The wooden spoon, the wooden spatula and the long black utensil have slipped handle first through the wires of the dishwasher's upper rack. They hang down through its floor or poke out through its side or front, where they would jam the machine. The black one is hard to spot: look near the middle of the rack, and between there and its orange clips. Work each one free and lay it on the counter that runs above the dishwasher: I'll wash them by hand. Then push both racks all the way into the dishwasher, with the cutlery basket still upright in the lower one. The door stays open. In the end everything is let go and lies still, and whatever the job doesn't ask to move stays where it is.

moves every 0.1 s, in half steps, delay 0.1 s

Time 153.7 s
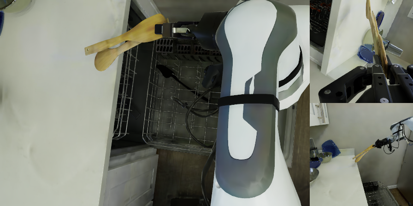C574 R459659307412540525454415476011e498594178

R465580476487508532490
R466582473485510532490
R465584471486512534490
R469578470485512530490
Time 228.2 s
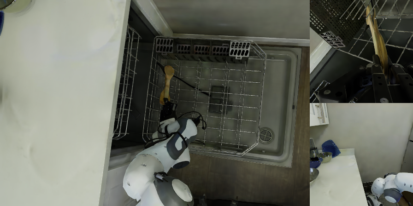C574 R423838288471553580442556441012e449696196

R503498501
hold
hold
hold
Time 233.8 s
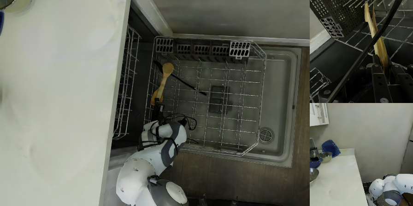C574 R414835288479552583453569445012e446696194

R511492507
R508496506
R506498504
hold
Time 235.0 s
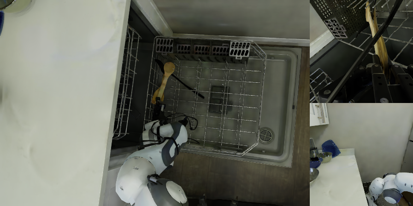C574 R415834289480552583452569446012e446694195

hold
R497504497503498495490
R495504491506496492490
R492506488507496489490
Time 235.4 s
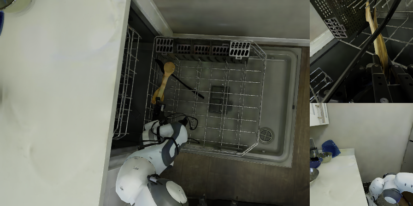C574 R415834289480552583453570446012e446694195

R491508484508496487490
R489510480510496484490
R489510480510496484490
R491512480510496484490e497512490
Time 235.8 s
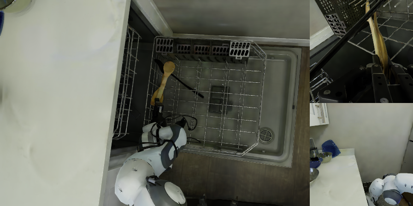C574 R414834288481550584459574447012e445695194

R491512480510496484490e500512494
R497510484507498489490
R501510491504502492490
R504508494
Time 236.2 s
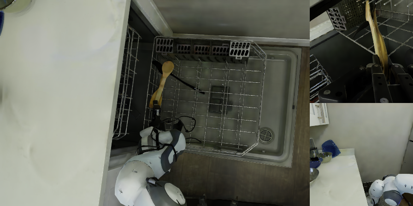C574 R412835285481547586468580449012e445696193

R505506496
R505506496
R505506496
R503506497
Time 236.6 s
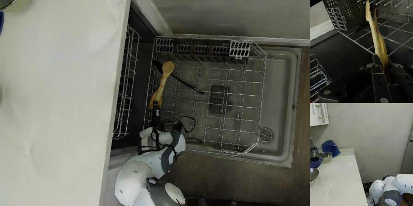C574 R412835285482547587469581450012e445696193

R504506499
R504506499
R502504499
hold
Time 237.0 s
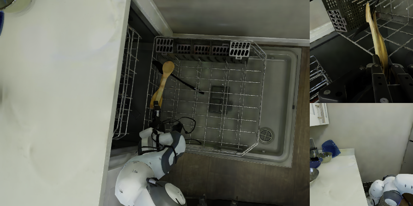C574 R412835284484547587468581450012e445696193

hold
hold
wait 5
R503500503497498505490
R508500506497500509490
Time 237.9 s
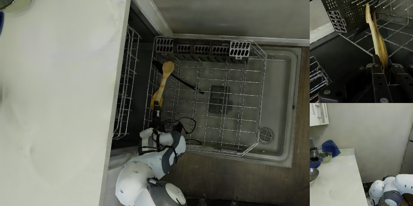C574 R413836284484547587468581451012e445697192

R513500506495500512490
R517500507494500514490
R519502506495502516490
R519502506493502517490
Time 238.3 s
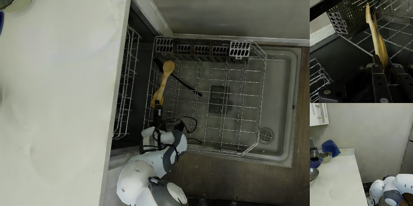C574 R414835286483547587464579450012e446697193

R519502506491502518490
R521502506492502520490
R521500506492500520490
R520500504491500518490
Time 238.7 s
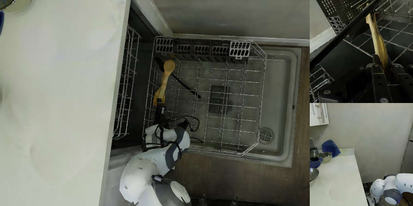C574 R416836287481547586458576450012e448697195

R520500504489502518490
R520500504489502518490
R520500504489502518490
R519500506488502516490e497492503
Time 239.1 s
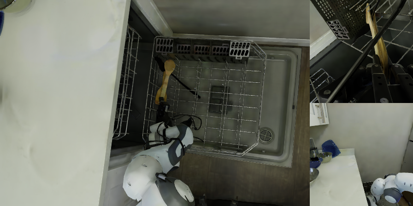C574 R419836289478547585452571448012e449697196

R515498501490502514490e494492500
R508498498492500509490
R503498495494498506490
R500500494495498504490
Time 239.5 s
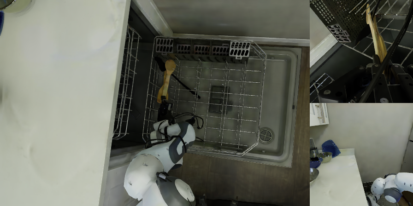C574 R421836290477548585448567448012e450697196

R500500494495498504490
R500500494495498504490
R500500494
R499500492
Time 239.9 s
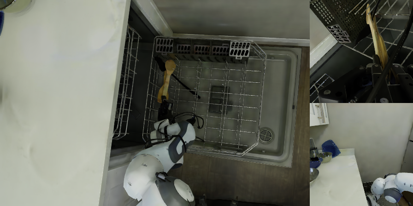C574 R421836291477549584447566447012e450697196

R498500492
R498500492
R496498495
R497496497
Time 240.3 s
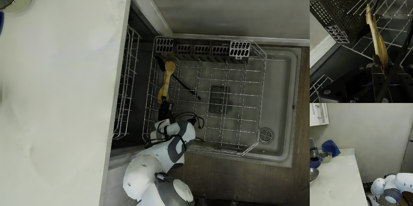C574 R421836290476549584447565446012e449697196

R499496498
R500494500
R501494502
R501496502
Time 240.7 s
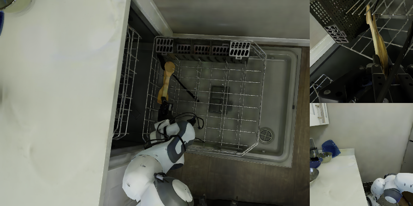C574 R421836289475550583447565446012e449696196

hold
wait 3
R499498504499506504490
R497494505496512508490
R496492508493518511490
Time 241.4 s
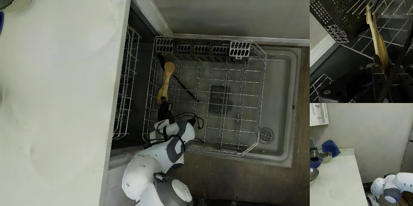C574 R421836289476550583447565445012e449696196

R496492508492522513490
R497494509492524515490
R499496509490526516490
R501498510490526516490
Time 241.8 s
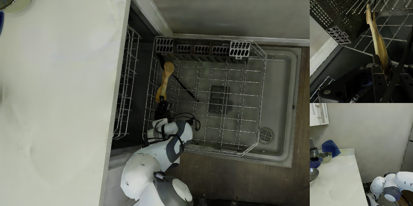C574 R419834290479551583439560448012e449694197

R502498512490526516490e508502506
R502498514492526515490e511504507
R501498515492526515490
R501500516492526515490
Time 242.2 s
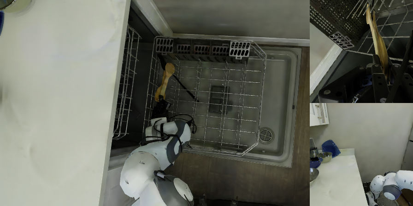C574 R419833291484553583429553453012e449692198

R502500518492526515490
R504500520492528515490
R504500520492528515490
R506500519494528513490
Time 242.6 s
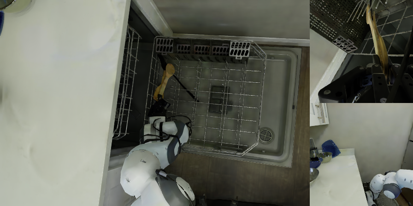C574 R418831292489555583421546459012e450691199

R506502519494526513490
R507502521493526511490e533510517
R509502520493526511490e533512519
R509502522493526511490
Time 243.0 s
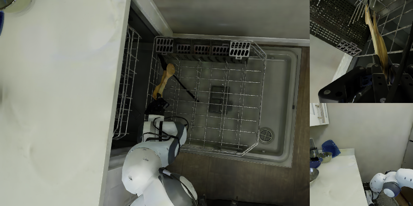C574 R417830293494557582414538467012e451691200

R511502522493526511490
R512504517496520506490
R513506515496514501490
R515508514497508499490
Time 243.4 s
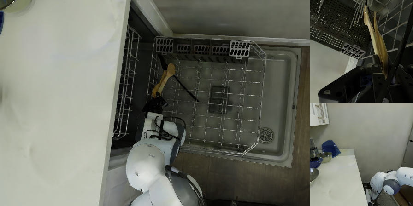C574 R416830294498559581409532475012e454691202

R516508512497506497490
R516508512497506497490
R516508512497506497490
R516510512
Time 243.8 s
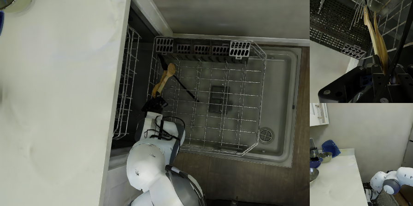C574 R416829295499559581408531476012e454691202

R518510509
R517512507
R514510504
R508508504
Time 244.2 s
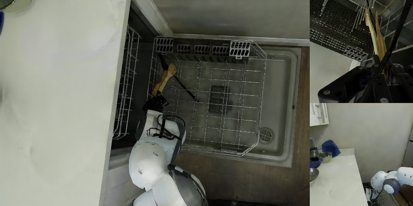C574 R418830295501561579408532477013e456691203

R499500504
R490494503
R490492503
R490494501
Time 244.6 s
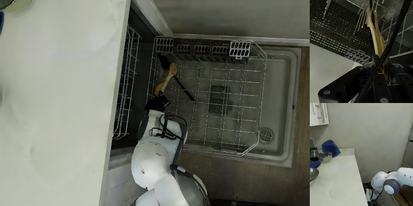C574 R419831296502561579408532478012e456693203

R490494501
R492494501
R492494501
R494496500
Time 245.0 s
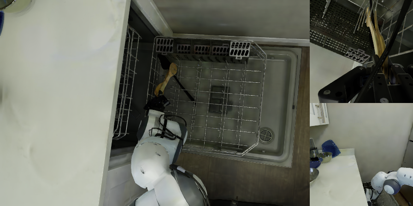C574 R419831296502561580408532478012e456693203

R496496499
hold
hold
hold
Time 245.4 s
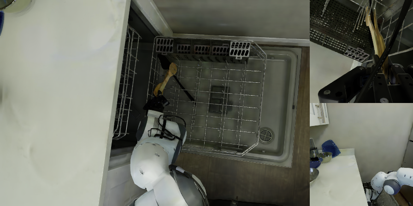C574 R418831296502560580408533477012e456693202

hold
R503502497501494497490
R506506494504490492490
R510508491505484490490
R515512489506482487490
R517512488506482487490
R521512487506484487490
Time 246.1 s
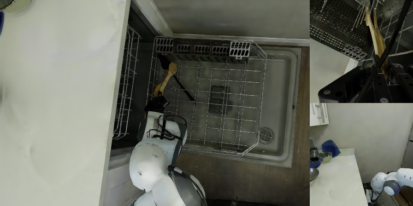C574 R418832295499558581412538472012e455693202

R523512486506484487490
R525512488506484487490
R527514487505486488490
R530514488505486488490
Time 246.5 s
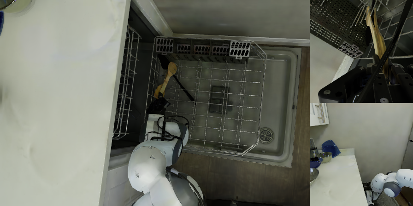C574 R418833294496556583416543466012e454694201

R530514488505486488490
R530512490504484486490e506498504
R527510491503484484490e506496504
R523508493501484483490
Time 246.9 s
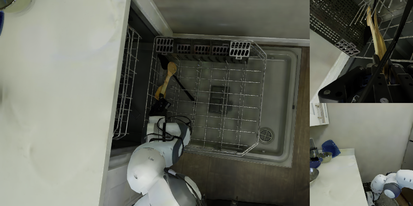C574 R419834293492554584422549461012e453695200

R519506494500482481490
R517504494500482479490
R515504495499480477490
R515502495499480477490
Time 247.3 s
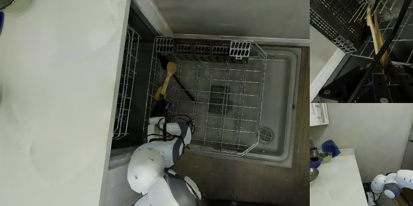C574 R419834292489554584430555455012e453695200

R515502495499480477490
R513502496499480477490
R513502496498478475490
R513502496496478476490
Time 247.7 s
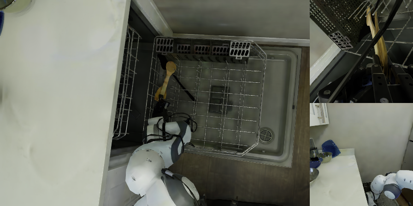C574 R418834292486554583439561450012e452694199

R514502498496484482490
R515502499496490487490
R515500499497494490490
R515500499498496492490
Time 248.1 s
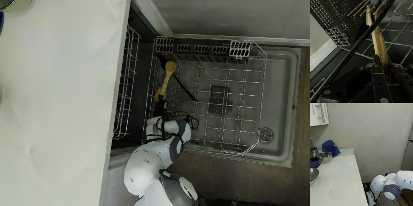C574 R418835291484555582446565446012e451694199

R516500499496496493490
R516500499496496493490
R515500499496498495490
R515500499
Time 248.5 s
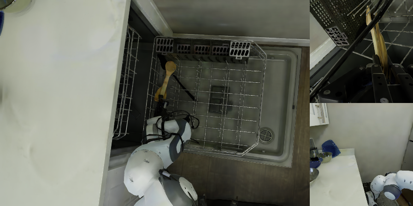C574 R418835291483555582448566445012e451694199

R512502498
R512502498
R510502497
R508502498
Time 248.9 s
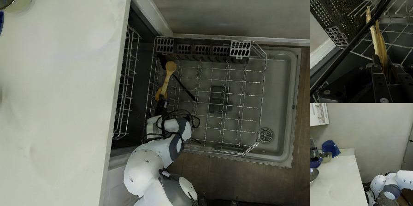C574 R419835292484556581449566444012e451694199

R506502498
hold
hold
hold
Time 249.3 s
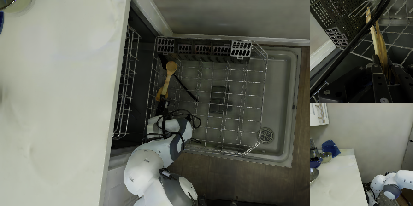C574 R420835291484556581450566444012e451694199

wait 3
R498500494504498499490
R497500490506494498490
R496500489510492497490
R495500485511488496490
R493498483513488496490
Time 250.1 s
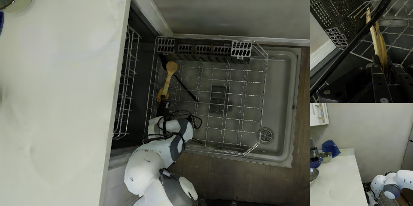C574 R421835291484556582451567444012e451694199

R488498483516488497490
R486496483516486497490
R485496486516486497490
R485494492514488498490e472510473
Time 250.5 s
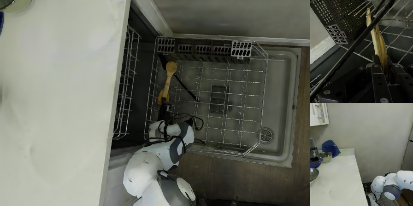C574 R421836288482552583455571446012e450694198

R484494497511490501490e475510474
R484492501509492501490
R484494503508496504490
R484494503508498506490
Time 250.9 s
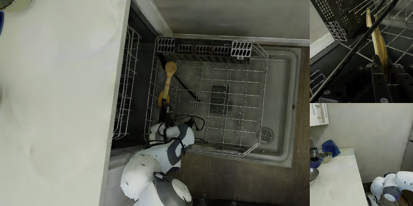C574 R422836287480551584459573445012e448694197

R484494503508498506490
R484496503506498506490
R487500500504498505490
R491502499
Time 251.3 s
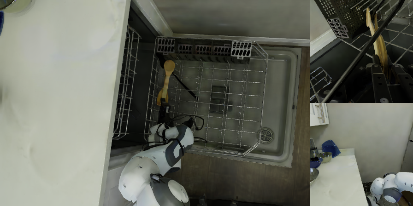C574 R420835287478548585458574447012e447694195

R496504499
R497504499
R497504499
R497504499
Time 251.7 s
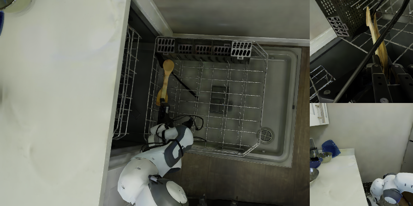C574 R420835287478547585458574448012e446694195

R497504499
R497504499
R497504499
R498504501
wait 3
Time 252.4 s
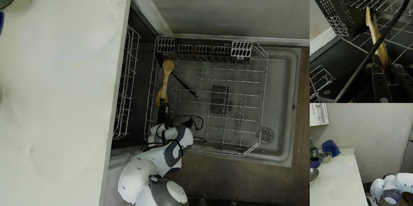C574 R420835287477547585458574448012e446695195

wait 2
R503500495501504502490
R503498491505506503490
R506496486506508504490
R507494483508510506490
R508492480511510507490
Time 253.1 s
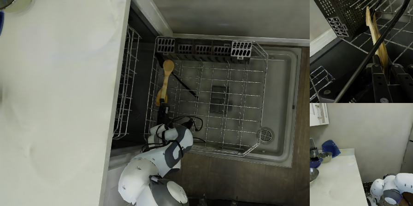C574 R419835287478546586455574449012e446695194

R510490478511510507490
R511490482509508503490
R508488485507504502490
R507488489506502500490
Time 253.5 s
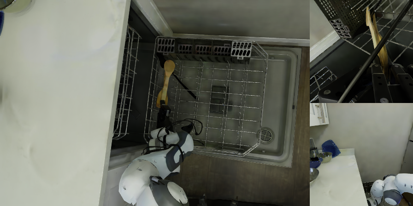C574 R420836285480543588451574453012e446696194

R506488492
R506488492
R506488492
R506488494
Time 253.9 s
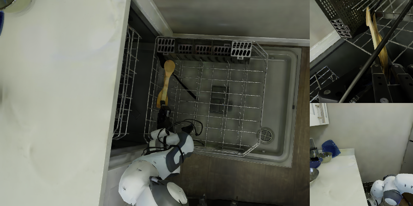C574 R420835285480542588451574454012e446696193

R505488496
R504490499
R505490503
R503492503
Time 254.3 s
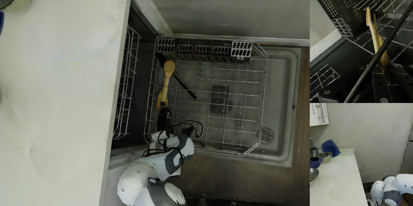C574 R420835283481541589451575455012e445696193

R504494505
R503498503
R503500503
R503500503
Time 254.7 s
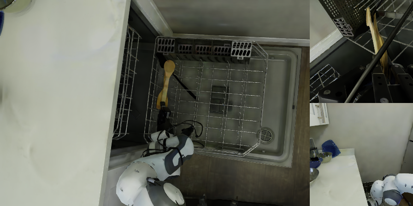C574 R420834284481541589451575455012e445695193

R503500503
R503502503
R503502503
R503502503
R503502503
R503502503
hold
R502496506498504501490
R501492508497506503490
R499486511495506504490
R497484511493508504490
R497480511493508504490
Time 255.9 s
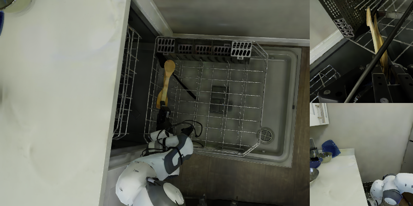C574 R420833284482541589450574455012e444694193

R497480511494508506490
R497478509494510506490
R496480508494510506490
R496480508494510506490
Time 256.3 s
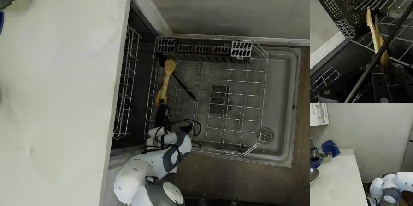C574 R420831286484544589447572455012e444691195

R498480507494510506490
R498480507494510506490
R498480507494510506490
R498480507494510506490
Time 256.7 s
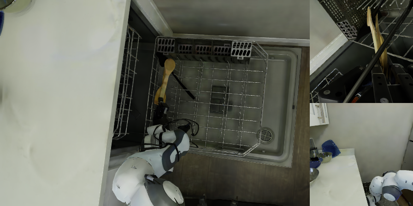C574 R419828288486545588443569456013e445689196

R498480507493510504490
R498480507493508504490
R498480507495506504490
R497484503498500501490
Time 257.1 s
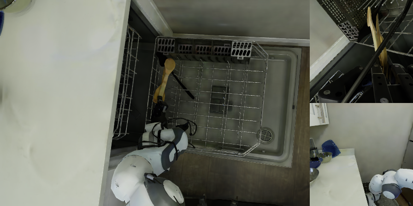C574 R419826289489547587440567456013e445686197

R495488497502492499490e505482509
R494490494503486497490e502488506
R491492492505482496490
R486494488508484498490
